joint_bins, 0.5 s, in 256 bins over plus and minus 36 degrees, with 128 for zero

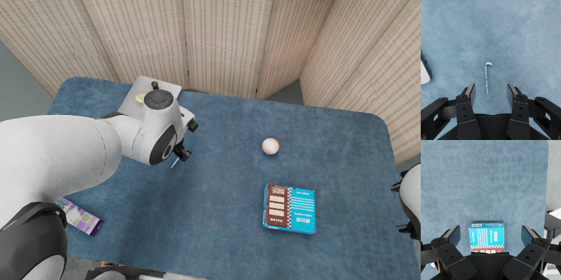R joints -10 -29 -20 -144 -11 116 23, 337 -461 300, 0 0 -100, -100 1 0, 85. L joints -22 9 8 -141 -3 150 -29, 466 134 88, -1 0 -100, -46 -89 1, 45. Camera 153 -42 897, 43 7 -90, 17 -99 0

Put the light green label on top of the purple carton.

128 128 128 128 128 128 128 255 131 128 125 128 129 128 129 135
